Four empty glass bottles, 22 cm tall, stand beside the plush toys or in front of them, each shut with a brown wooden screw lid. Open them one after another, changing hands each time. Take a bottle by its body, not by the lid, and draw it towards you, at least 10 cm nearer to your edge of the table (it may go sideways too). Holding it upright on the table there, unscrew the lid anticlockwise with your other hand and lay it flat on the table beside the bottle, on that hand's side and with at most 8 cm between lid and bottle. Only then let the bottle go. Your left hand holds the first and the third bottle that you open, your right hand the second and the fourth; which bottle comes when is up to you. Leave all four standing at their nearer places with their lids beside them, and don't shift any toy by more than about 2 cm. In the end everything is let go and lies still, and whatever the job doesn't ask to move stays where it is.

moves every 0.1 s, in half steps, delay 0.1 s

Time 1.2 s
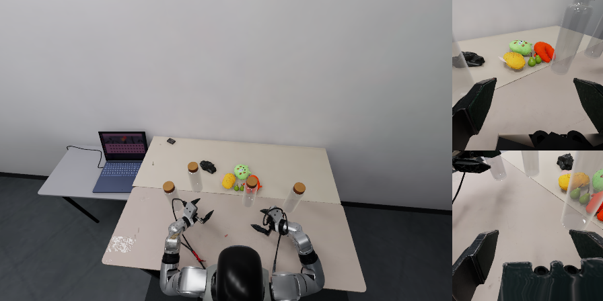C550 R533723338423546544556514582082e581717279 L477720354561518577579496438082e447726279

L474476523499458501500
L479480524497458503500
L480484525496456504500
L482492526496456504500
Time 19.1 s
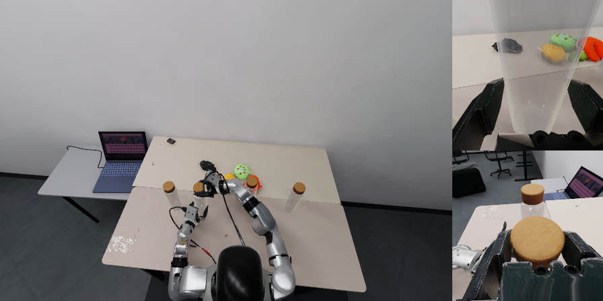C550 R466695359407535509510503599049e536685317 L470733360534515593594500465062e454730274

R497490500
R499490501
R499488499
R497488497
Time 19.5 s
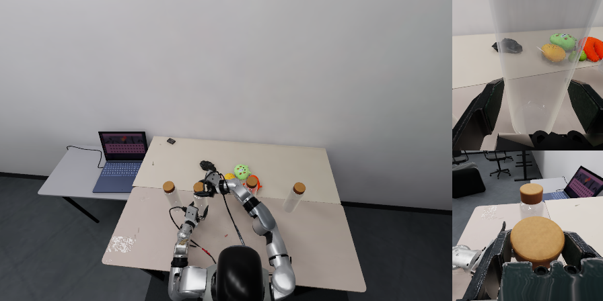C550 R467695360407535509511504599049e536685317 L471733360534515593594500465062e454730274

R497488497
R499488499
R499490501
R499490501
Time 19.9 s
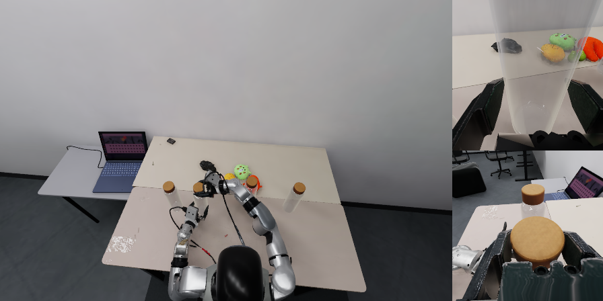C550 R466695359407535508510503599049e536685317 L471733360534515593594500465062e454730274

R523488504504504498490
R543486503504506498490
R562492497501508499490
R566498487500508500490
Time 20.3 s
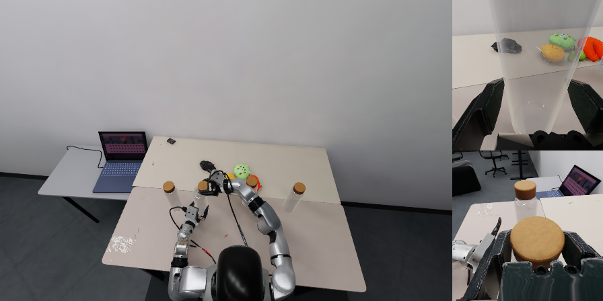C550 R474695361408536514516502599049e543686318 L471733360534515593594500465062e454730274

R539498484
R523508478500502497490
R523512480501504499490
R526536477501508499490
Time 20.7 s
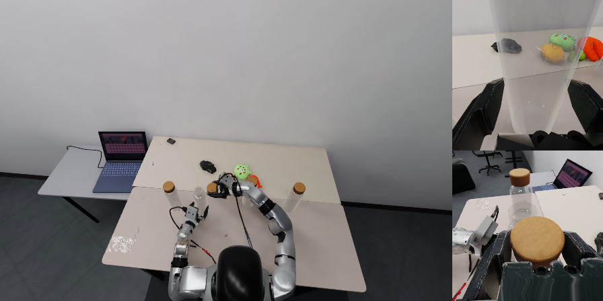C550 R482699360409538518520503598049e552690317 L471733360534515593594500465062e454730274

R519550476501510499490
R505530480503506500490
R498532487504508501490
R495548493504510501490
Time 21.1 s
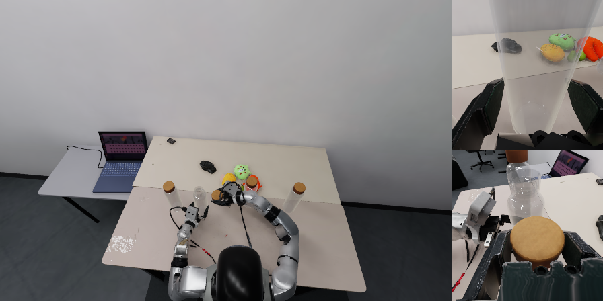C550 R486708357411540523526503597049e559697315 L471733360535515593594500465062e454730274

R497566494503514500490
R497536500506510500490
R494536503507510501490
R493548507507512504490
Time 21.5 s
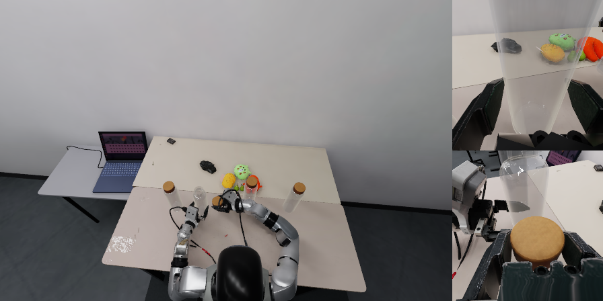C550 R486720355413541529533504594049e560704312 L471733360535515593594500465062e454730274

R493566507506514503490
R495538509507510501490
R498538514507512501490e485534487
R498550517507514504490e481540483
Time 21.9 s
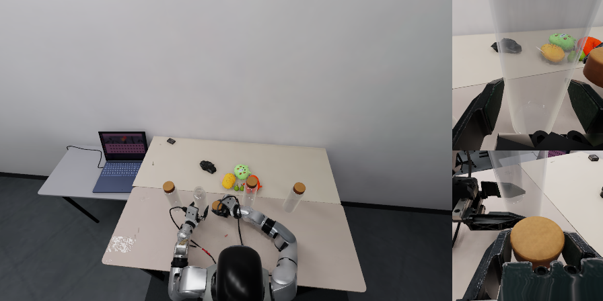C550 R486731356416540535540504592049e559711310 L471733360535515593594500465062e454730274

R500558521507516504490
R503534524509512502490
R499530516507508501490
R496528510507504501490
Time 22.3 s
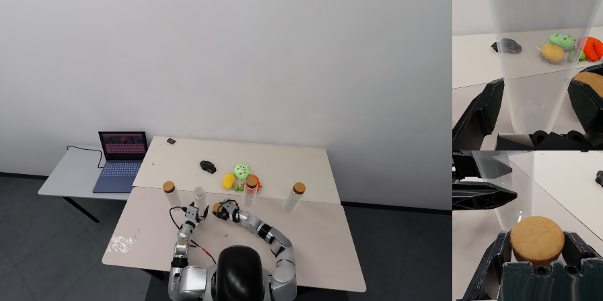C550 R486742358418539543548504588049e556717306 L471733360535515593594500465062e454730274

R496528507506504500490
R496522507
R495518506504502501490
R495514506
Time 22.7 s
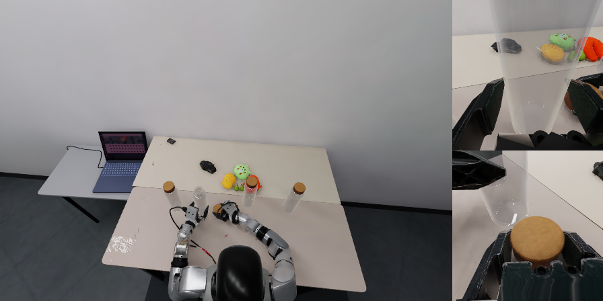C550 R487748360420538547551502586049e553719305 L471733360535515593594500465062e454730274

R496510504
R494508503
R492510500
R492510500503500500490
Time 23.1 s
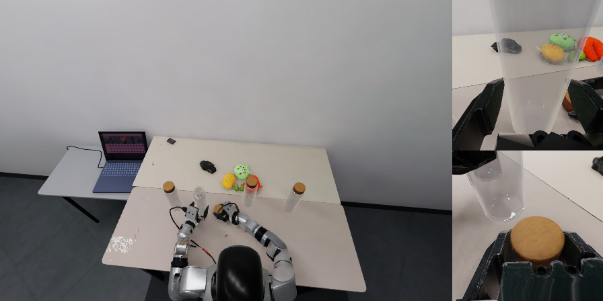C550 R487751361420538547552502585049e552720305 L471733360535515593594500465062e454730274

R494504500
R494502497
R496500496
R496502496
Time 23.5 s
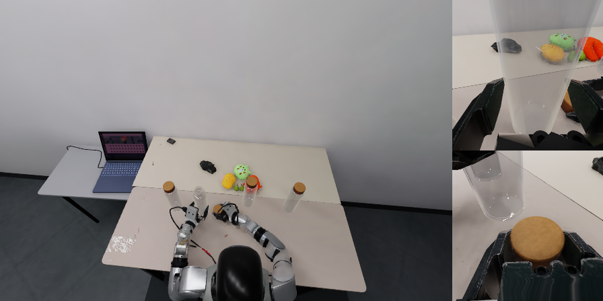C550 R487751361420536548552502585049e551721304 L471733360535515593594500465062e454730274

R496500496
R496502496
R493500496
R493500496
R496502496
R496502496
R496502496
R496500496
R496502496
R496502496500498500534
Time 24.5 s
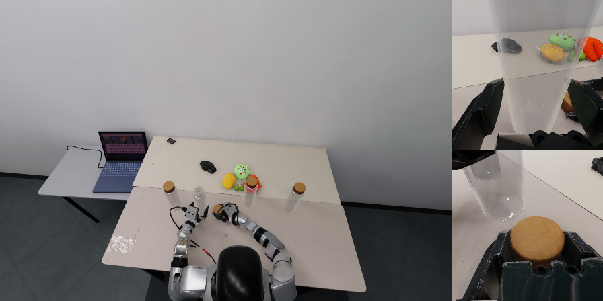C550 R487751361420536548552502585049e551721304 L471733360535515593594500465062e454730274

R496502496500498500534
R494500497500498500528
R496500499501498499509
hold
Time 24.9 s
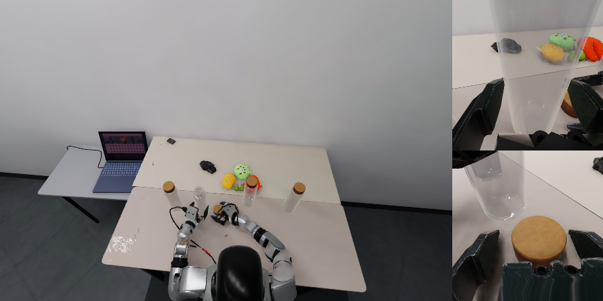C550 R486751361420536548552502585081e551721304 L471733360535515593594500465062e454730274

hold
hold
R500484497
R504470496
R509456487500500503500
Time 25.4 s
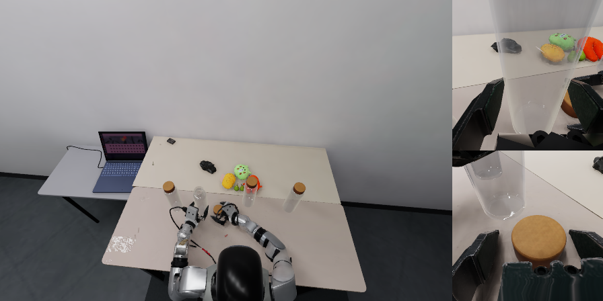C550 R487751360421538548552500586081e553720304 L471733360535515593594500465062e454730274

R513450485
R526454475502506507500
R537464468502508507500
R549472461503510511500
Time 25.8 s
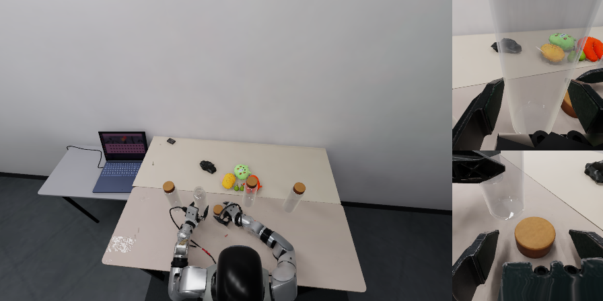C550 R493746356423538550555500584081e561720301 L471733360535515593594500465062e454730274

R553476459505512512500
R550478462506512511500
R554478467508512512500
R559482470509514511500
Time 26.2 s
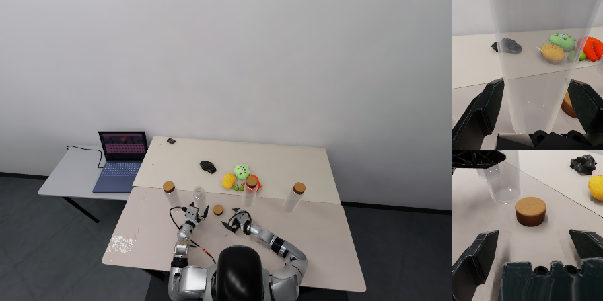C550 R503746350425536556560501580081e570720294 L471733360535515593594500465062e454730274

R561484474508514510500
R563478481509514508500
R570478485509516508500
R552480493507512507500
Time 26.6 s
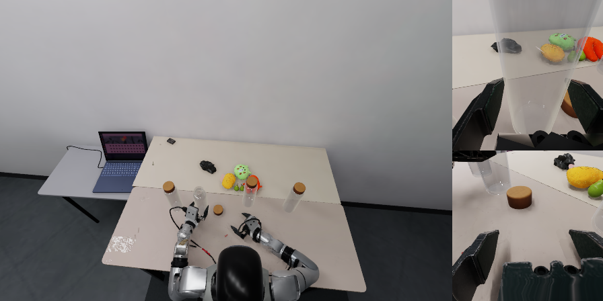C550 R515746344430533563567502574081e578719285 L471733360535515593594500465062e454730274

R548474503506510505500
R556472510504512504500e520484472
R568472521502514504500e521480476
R561466531503514506500
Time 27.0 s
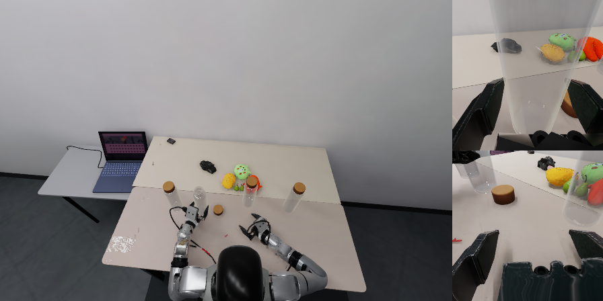C550 R525744344434531569573501569081e583715280 L471733360535515593594500465062e454730274

R554468535503512503500
R540478525501510501500
R534482522503508503500
R531486520503508503500
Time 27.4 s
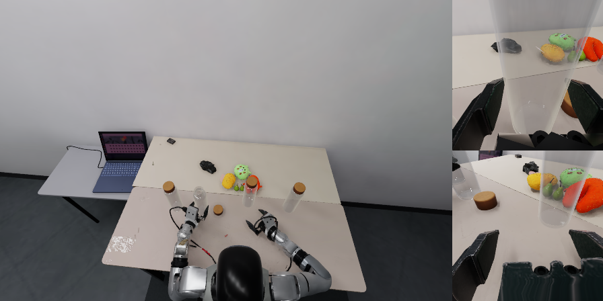C550 R533741349438530573576501564081e585713279 L471733360535515593594500465062e454730274

R531488520503508503500
R528488517501508501500
R525488514501506501500
R523488513501506501500
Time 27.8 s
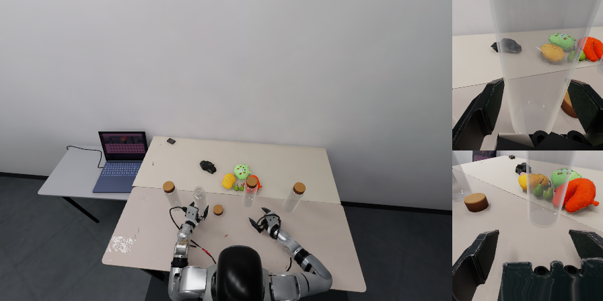C550 R537740351441530575579501562081e585712279 L471733360535515593594500465062e454730274

R522488514501506501500
R522488514504506501500
R521488513
R516490509
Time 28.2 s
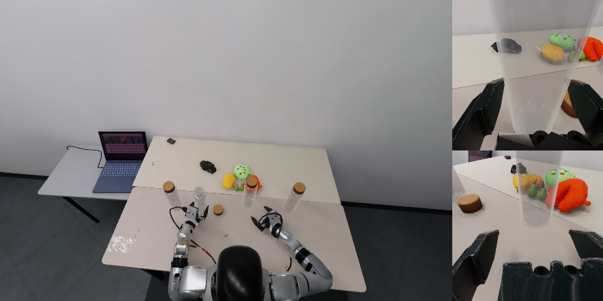C550 R540740353442530576580501560081e585711279 L471733360535515593594500465062e454730274

R509492505
R509490505
R507490504
R507490504
R507490504
R507490504
R507490504
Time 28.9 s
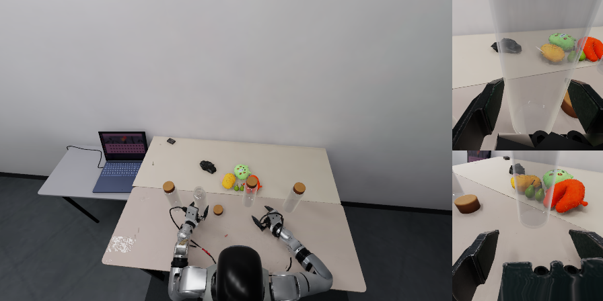C550 R541739353443530576580501560081e585711279 L471733360535515593594500465062e454730274

R504494504
R501496501
hold
hold
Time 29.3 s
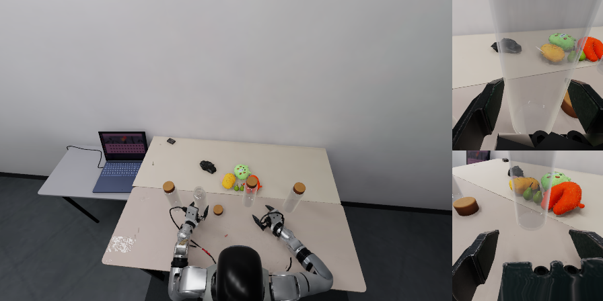C550 R541739354443529577581501559081e585711279 L471733360535515593594500465062e454730273

R491496513500502500500 L498496496500502500520
R480494528500504500500 L498494493500504500520
R472496537497506500500 L487472475503514500516
R475504537496506499500 L477442463506524500500
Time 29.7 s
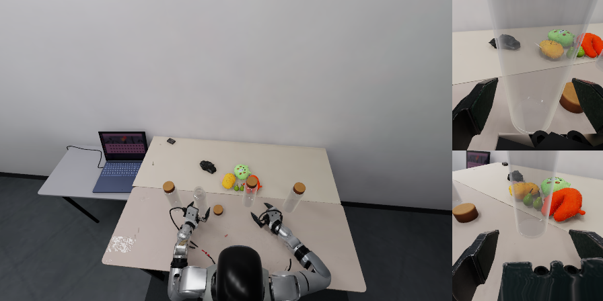C550 R539736357444527578581501558081e584712282 L471734359537517591593500463079e453729273

R482506529496504499500 L477440463504524498500
R482506529497504497500 L476436464506526497500
R480504531497506497500 L471438466504526496500
R479502532 L467440468506524497500
